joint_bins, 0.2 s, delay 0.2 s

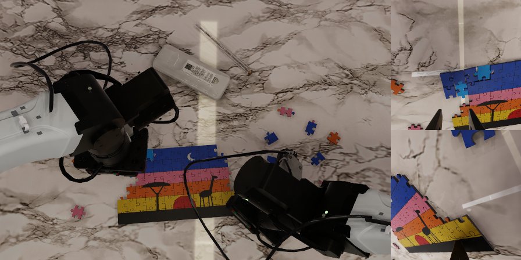R joints 65 95 42 -8 -1 100, 153 -83 17, 20 44 -88, -54 -70 -47, 0. L joints -54 112 80 -56 1 -51, 214 104 47, 1 -4 -100, -5 -100 4, 28. Camera -2 -4 859, 32 -1 -95, 2 -100 2

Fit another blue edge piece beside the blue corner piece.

128 128 128 128 128 128 0 127 125 132 119 128 155 50
